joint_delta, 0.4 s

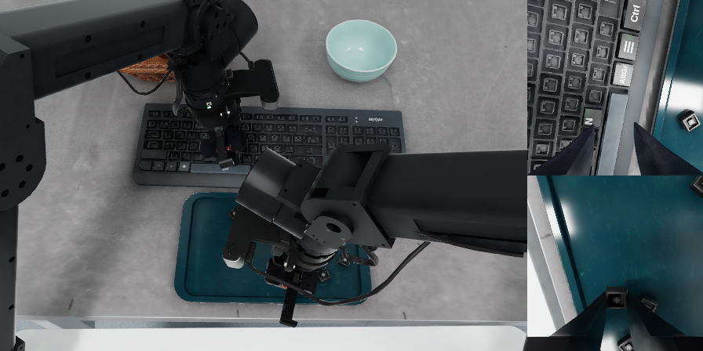R joints 61 95 56 -39 -2 -15, 150 -26 43, 4 20 -98, 97 -25 -1, 15. L joints -33 122 97 -63 13 49, 323 51 51, -13 -19 -97, -98 -14 16, 27. Camera -33 5 623, 48 0 -87, -1 -100 0

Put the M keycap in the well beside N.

R448379401603414442493 L541446453477652427501
